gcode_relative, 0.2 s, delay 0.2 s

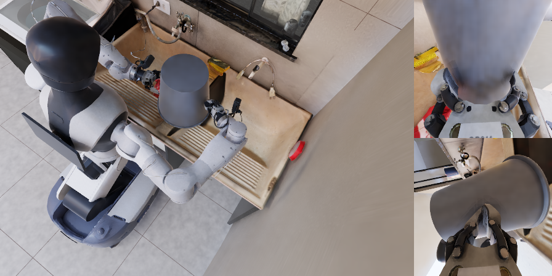R 375 -371 443, 49 83 -26, -23 -16 -96, 0. L 340 -136 416, 25 -97 -2, -97 -25 3, 120. Camera -228 -641 1353, 42 16 -89, 55 -83 11

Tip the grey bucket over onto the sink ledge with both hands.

T1 G91 G1 X0.0 Y-0.1 Z-1.7 A-0.2 B0.4 C-0.1 S0.0
T2 G91 G1 X-0.8 Y0.4 Z-3.6 A-0.5 B0.7 C0.0 S116.1
